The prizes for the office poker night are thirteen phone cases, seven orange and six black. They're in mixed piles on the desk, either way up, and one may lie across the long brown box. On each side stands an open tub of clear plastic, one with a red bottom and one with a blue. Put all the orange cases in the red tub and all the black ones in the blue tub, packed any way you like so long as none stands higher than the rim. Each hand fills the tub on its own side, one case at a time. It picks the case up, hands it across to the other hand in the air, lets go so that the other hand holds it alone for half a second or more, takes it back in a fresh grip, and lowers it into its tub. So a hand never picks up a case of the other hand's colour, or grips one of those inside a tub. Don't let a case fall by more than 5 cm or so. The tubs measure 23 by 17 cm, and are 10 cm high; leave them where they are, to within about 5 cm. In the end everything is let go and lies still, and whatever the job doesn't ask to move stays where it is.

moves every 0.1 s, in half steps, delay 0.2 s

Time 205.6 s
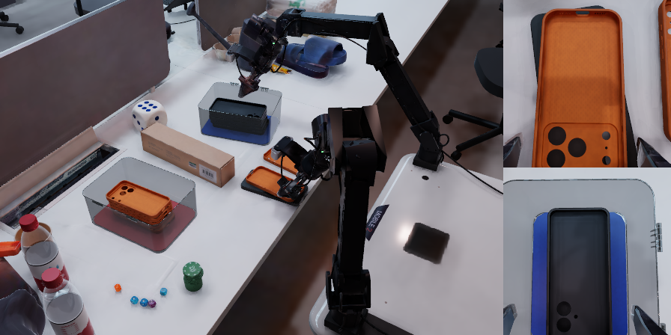C540 R493683563455588511529503596087 L521709484455583534559498581087

R513472430470504500500
R515478429470504497500
R517480428470504497500 L500502500500500500474
R515476429468504499500 L500502500500500500474
R515476429468504499500 L500486500500500500485
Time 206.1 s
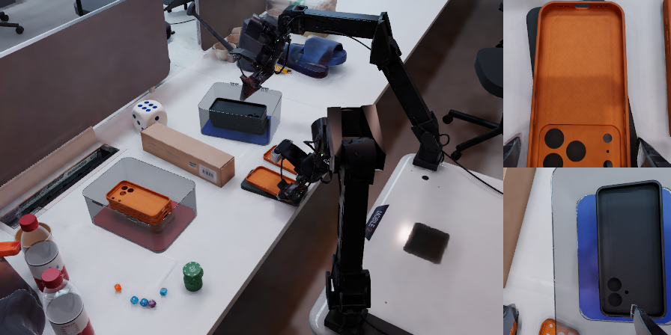C540 R495679548455589493531523592087 L521710484456583534559498581076

R515478429468504499500 L500468500500500500488
R516480432471502498500 L500442500501500498488
R515480436471502498500 L497426500504498498488
R512484451478502499500 L497440498
R511482448477502498500 L487452498513496490490
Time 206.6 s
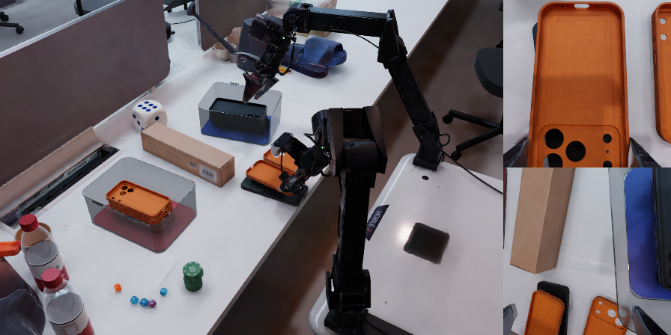C540 R497674533454586475533542585087 L521701484456583536559496581074

R513478440473502500500 L477454500526496482490
R515478434470502500500 L470454507536494479490
R511476438473502500500 L472462514538496479490
R507480448477502500460 L475468514538496476490
R508482453478502499460 L474464515541496476490
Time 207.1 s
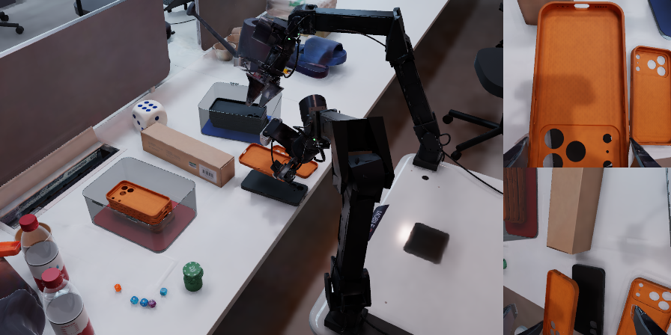C540 R499671521455580461535556575087 L515691484465580549553473581074

R508484459480502500472 L474462515541496476490
R508484463483502500491 L475464516540496477490
R505486474487502500500 L485474514528498486490
R504488481490500500500 L489476512524498488490
R505490484493500500500 L489476512522498487490
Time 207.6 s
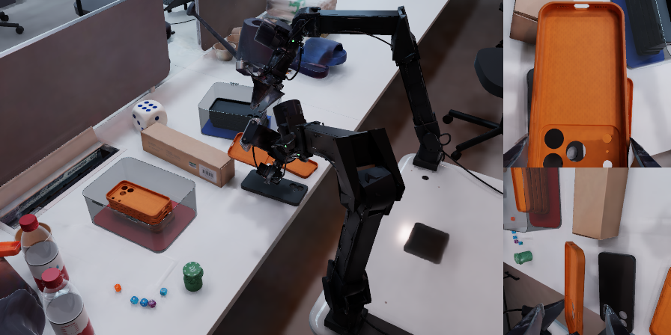C540 R500668512454575453537564567045 L509685486475569568543445571074

R505492484493500500500 L486474512522496487490
R504492485494500501500 L493480510516498492490
R505490484493500500500 L494482508515500494490
R506490482490500500500 L492484507515500494490
R506490482492498501500 L495484506512500494490
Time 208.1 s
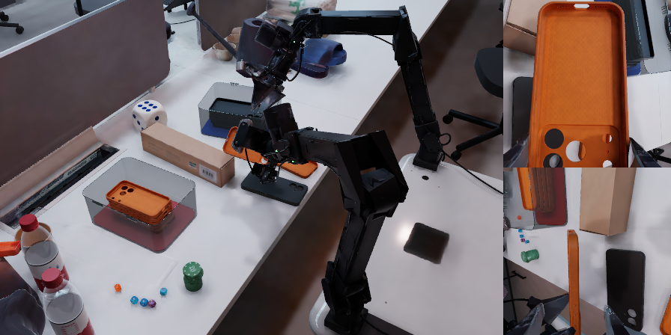C540 R500668511454574451537566565045 L506682487479562575536433565074

R506490482493498500500 L500488507508500499490
R506490479492500501500 L501490506
R505490484493500500500 L501490506
R503490490 L501490506
R502492494 L501490506
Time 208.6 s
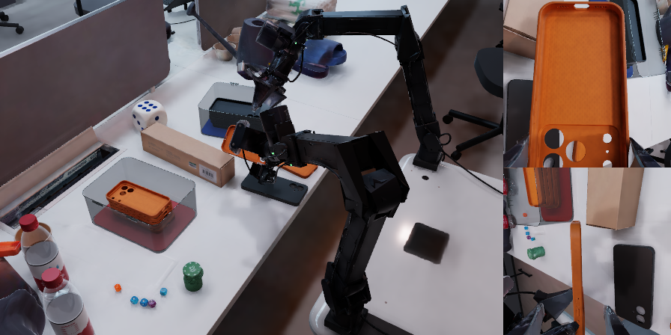C540 R501667508454572448537569562045 L505681487479560578535430563074

R505496494 L501492506
R505496494 L501492506
R504496495 L500492503
R504496495 L500494503
R505496494 L500494503
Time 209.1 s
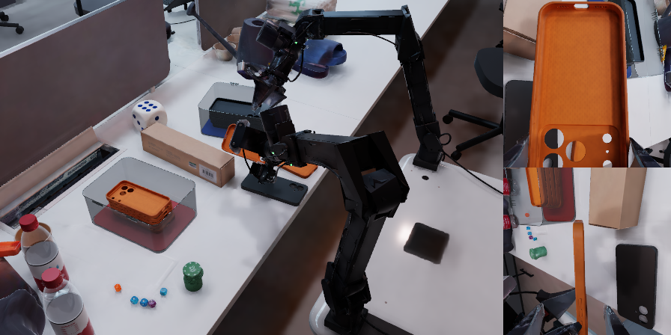C540 R501667508453572448537569562045 L506681488479559578535430562074

R505496494 L500496503
R505496494 L500496503
R504496495 L500496503
R504496495 L500496503
R504496495 L500496503
R504496495 L500496503
R504496495
R502498497
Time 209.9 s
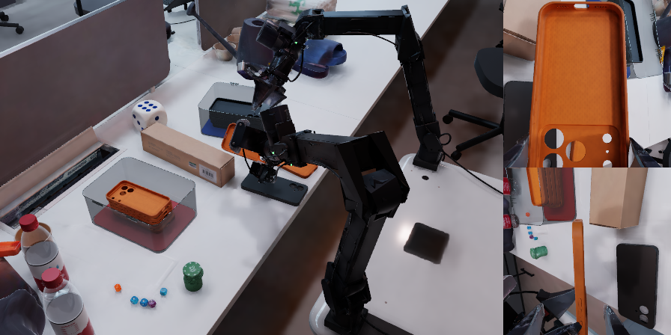C540 R501667507453572448537569562045 L506681488479558578535430562074

hold
hold
hold
R494512491499498502488 L500498500
R488524483500498503488 L500500497
R483530480502498504494
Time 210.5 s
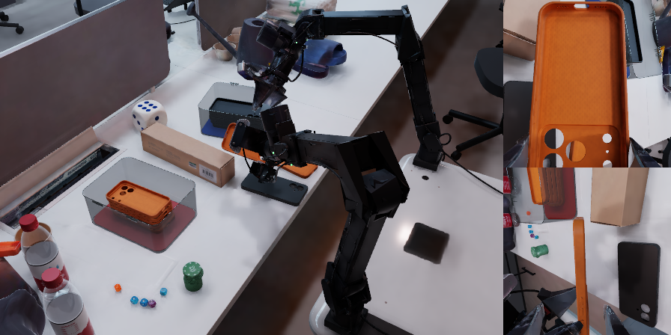C540 R501667507454571447537570561040 L506680488479558578535430562074

R482532481502498504500
R480534487
R478534489
R485524494
R490520497503500502500
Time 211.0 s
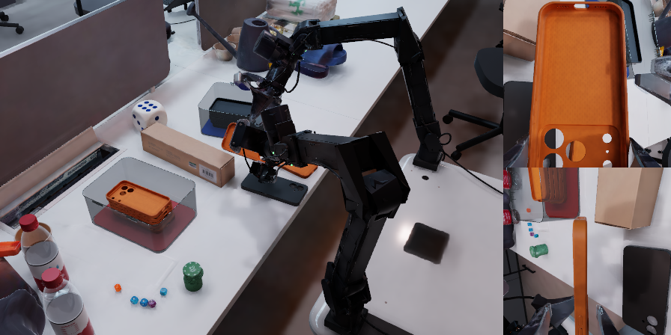C540 R498673501454570446534571562034 L506680488479558579535429562074

R488520499
R488520496
R486520495
R490518497
R491518498
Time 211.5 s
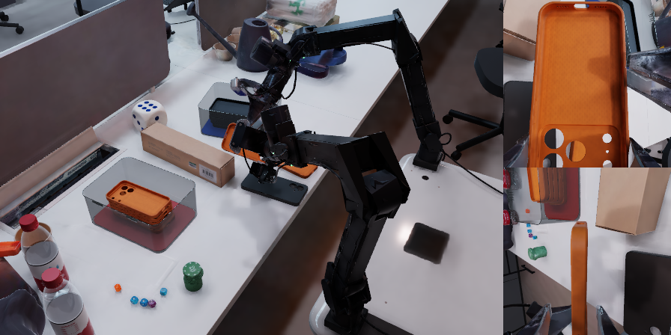C540 R496675499453569445533571562034 L506680488479558579535429562074

R490518497
R491518498
R493516502502502497466
R495512504504502498466
R496510505503502500481
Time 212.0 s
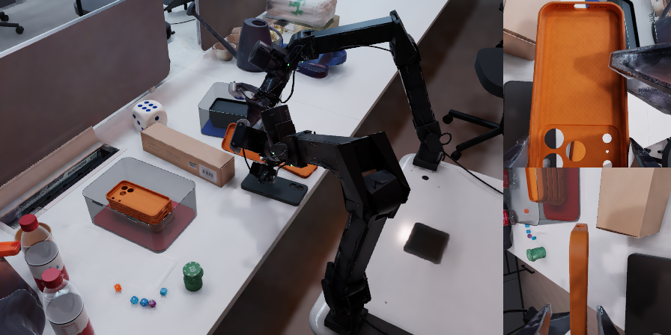C540 R495677498453570446533571562015 L505680488479558579535429562074

R496506502502502501490
R496506502502502501490
R496504502503502500490
R498500506 L500498503500500500515
R500498510 L503498502500500500515
